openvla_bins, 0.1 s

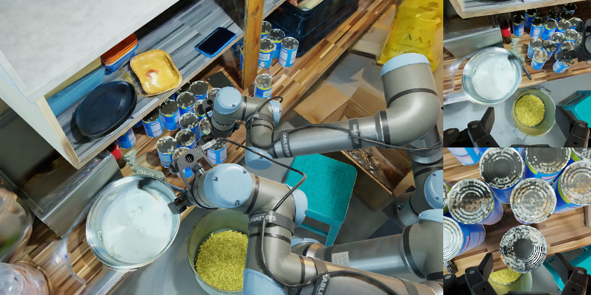R -13 -23 1336, -10 35 93, 83 -48 27, 88. L -71 110 926, -28 13 95, 80 -52 30, 88. Camera 1263, 0 -51 -86

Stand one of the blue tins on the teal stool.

127 129 132 128 128 128 255 128 128 128 128 128 128 255
